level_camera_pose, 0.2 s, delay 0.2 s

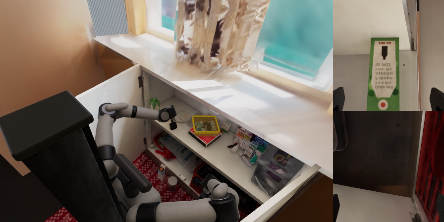R 240 1043 431, 3 100 3, 71 -4 70, 89. L -15 830 890, -37 70 62, -85 1 -52, 77. Camera 934, 1 67 74, 100 -1 0
R560761358503600503571496570089 L496707473463570562415501448077

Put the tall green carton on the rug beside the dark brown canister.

L498709474460571559417500444077
